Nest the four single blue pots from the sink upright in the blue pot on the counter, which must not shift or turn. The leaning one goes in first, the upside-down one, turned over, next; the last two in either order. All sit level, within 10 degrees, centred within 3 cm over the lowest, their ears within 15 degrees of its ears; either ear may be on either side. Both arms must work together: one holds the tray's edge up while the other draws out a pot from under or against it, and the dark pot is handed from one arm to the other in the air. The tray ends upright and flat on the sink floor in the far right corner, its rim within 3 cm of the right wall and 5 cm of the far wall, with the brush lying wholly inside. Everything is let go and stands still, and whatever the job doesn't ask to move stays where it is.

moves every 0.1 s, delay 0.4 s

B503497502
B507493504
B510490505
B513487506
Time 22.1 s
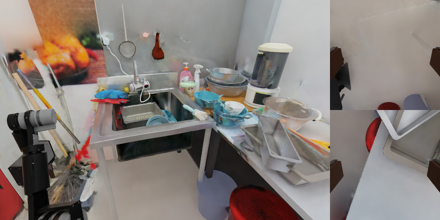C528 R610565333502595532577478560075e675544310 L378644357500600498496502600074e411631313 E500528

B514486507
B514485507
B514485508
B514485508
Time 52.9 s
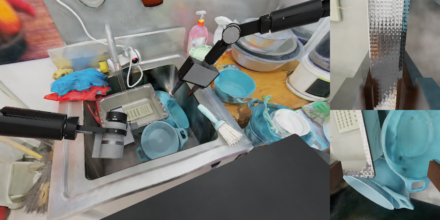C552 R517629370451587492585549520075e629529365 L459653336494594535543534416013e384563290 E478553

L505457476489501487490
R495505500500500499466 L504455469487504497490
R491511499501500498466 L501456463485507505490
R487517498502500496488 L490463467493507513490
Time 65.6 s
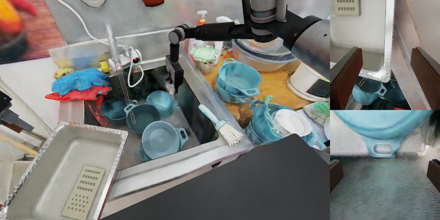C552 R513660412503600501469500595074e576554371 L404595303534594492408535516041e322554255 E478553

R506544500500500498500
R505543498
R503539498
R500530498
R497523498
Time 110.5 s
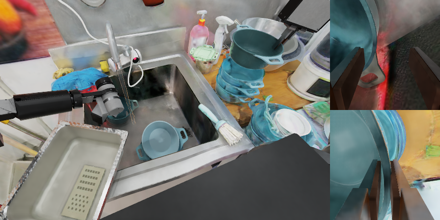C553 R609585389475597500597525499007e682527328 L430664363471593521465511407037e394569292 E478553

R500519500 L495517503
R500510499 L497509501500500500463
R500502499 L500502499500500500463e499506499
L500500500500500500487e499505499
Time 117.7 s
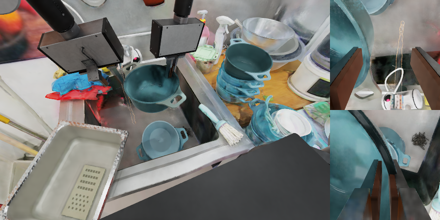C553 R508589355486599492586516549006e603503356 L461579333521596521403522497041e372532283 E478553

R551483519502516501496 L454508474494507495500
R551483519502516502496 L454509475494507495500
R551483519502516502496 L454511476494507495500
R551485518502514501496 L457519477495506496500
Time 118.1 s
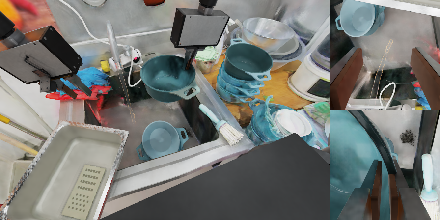C553 R526584361483599498594516531006e621500352 L441582321530595507405530507041e351541276 E478553

R552487518502513501496 L460527479496504497500
R552490519501511501496 L468533484498502498500
R552493519501508501496 L475537489
R553497520501505501496 L482530493
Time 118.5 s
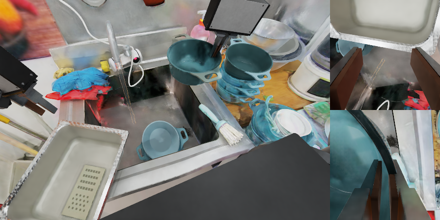C553 R549577369482598505598518508006e643500343 L421588310537593496408537515041e334553266 E478553

R553500520500503501496 L488521495
R552503519 L494511497
R552504519 L499503499
R551504518
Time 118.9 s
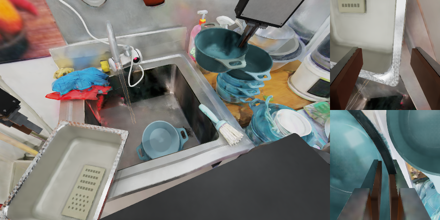C553 R573574378482598509598518496006e661505335 L409602304538592494409539516041e325564258 E478553

R549504517
R537503514
R526502510
R513501505
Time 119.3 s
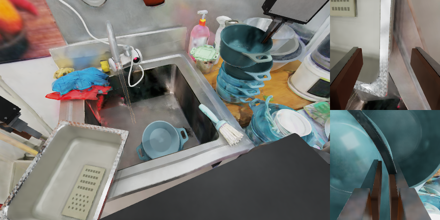C553 R596575386482598509598519495006e674514329 L408605304538592493409539516041e323567255 E478553

R502500501
hold
hold
L502507498
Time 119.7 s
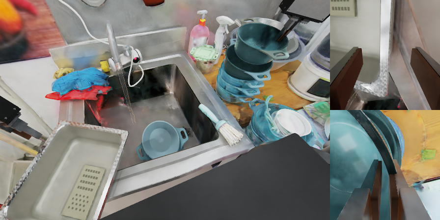C553 R608576390481598509598519494006e680519326 L408605304538592493409539516041e323567255 E478553

L503514495500501499500
R498510500500501500496 L505520495
R496520500500502500496 L508523496500501500500
R497527500 L509523496
R498530500500502500496 L509523497
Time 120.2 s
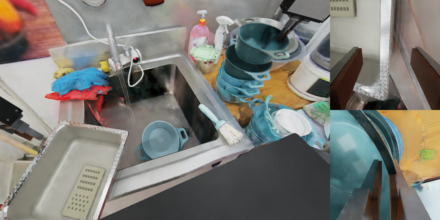C553 R608576390481598509598519494006e680520326 L408607303538592493409539516041e323568255 E478553

R499526499 L508520498
R500522499 L507517498
R501512500 L504509499499500500460
R501503500 L500502499499500500460
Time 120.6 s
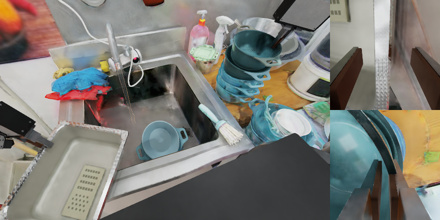C553 R606585391481598510598520492006e681522326 L412616302539592493410539517041e323574254 E478553

L500500500500500500484
L500500500500500500488
L500500500500500500488
L500500500500500500488
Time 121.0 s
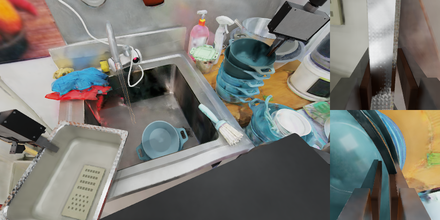C553 R606592390481598510598519491005e682524327 L414622301539592492410540517015e324577255 E478553

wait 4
R500500500500500500518 L499493506
R500500500500500500518 L497487511
R502491499500500500506 L503481520501493500490
R504481498 L509478527501486499490
R495473495501493498540 L517487525500477499490
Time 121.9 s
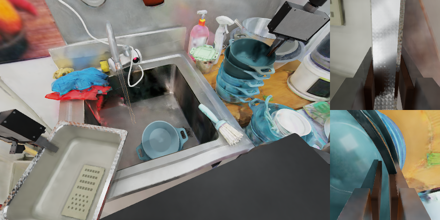C553 R606592391481598510598519491016e682524327 L414621302538592492410539517013e325576256 E478553

R487469492502486497540 L524496522500469499490
R474485492503478495528 L525498517500469499490
R463502491504472494512 L525498515500470500490
R461508490503471493500 L526497510498470501490
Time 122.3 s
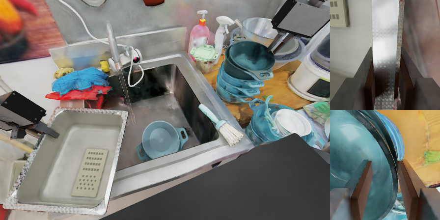C553 R607587389482598509598519493034e681522326 L416614311540592499408540501013e327572259 E478553

R461509490503471493500 L526496504496469501490e523490522
R460510490504471493500 L526494498494470501490e528487525
R461510490504471493500 L528493492492471502490
R461509490503471493500 L527492487490471503490
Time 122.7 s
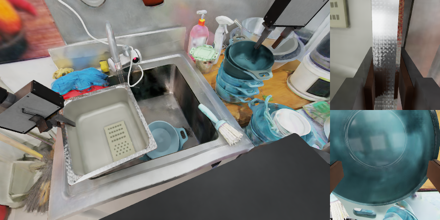C553 R592582385488599508593509535074e671515333 L429613319534592519422539451013e333567266 E478553

R460509490504471493500 L527492484489472502490
R460510490504471493500 L527491483489472502490
R461510490503471493500 L527491482488472502490
R460510490504471493500 L522493486491478502490
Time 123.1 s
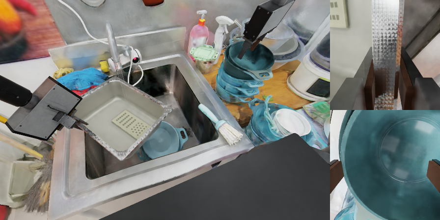C553 R577586382493599510573498569074e658510341 L438611316523595521450530419013e344560275 E478553

R460509490504471493500 L517495490494484502490
R460509490503471493500 L508497495497492501490
R460510491504471493500 L502499499
R465508492504475494500 Le500506501
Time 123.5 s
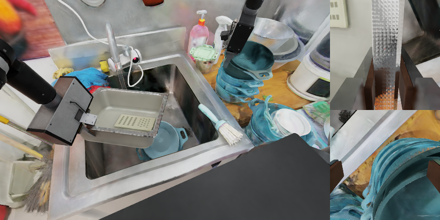C553 R557591377499599515529486595074e639506350 L451607308511599510492511401013e360550283 E478553

R470507492503479495500 Le500506501
R484504495501488497500
R497501498
R500500500
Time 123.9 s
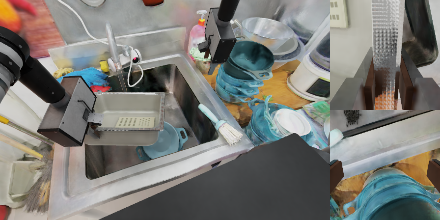C553 R542594374501598520489480597074e624504355 L452607307509599508499509400013e365547285 E478553

hold
hold
hold
hold
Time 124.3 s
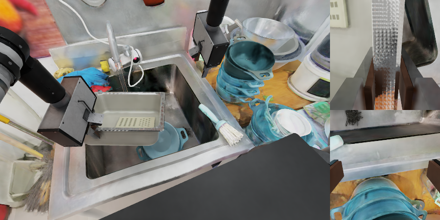C553 R536595372502598522474479594074e617504356 L453606307510599508499509400013e365549285 E478553

L506501503496494496490
L511503505493488493490
L516506508489483490490
L520508512486480487490
L515513518485480487490
L510518523484481488490
L504520522487486490490
L499520520490490493490
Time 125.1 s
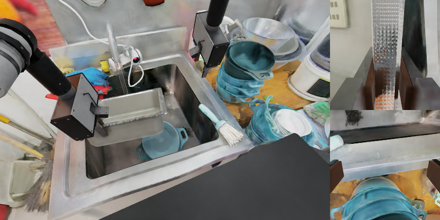C553 R536595372502598522474479594074e617504356 L458608310522598498521494402013e365554285 E478553

L497527525493492495490
L495533529496494495490
L493537528503498499490
L492541527509501503490
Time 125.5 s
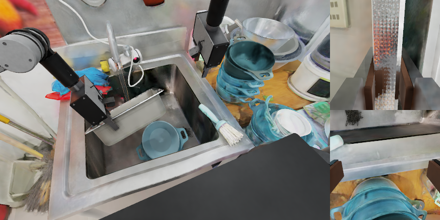C553 R536595372502598522474479594074e617504356 L462615320540591486542469415013e364567285 E478553

L491541525511502503490
L490541524511502504490
L491543522512503508490
L492544520514503512490
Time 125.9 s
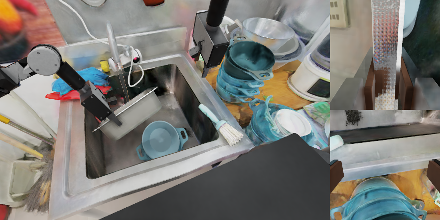C553 R536595372502598522474479594074e617504356 L459633334543590491546469417013e365577285 E478553

L494544514516504517490
L495544509517504522490
L497542506516503522490
L498540505515504521490
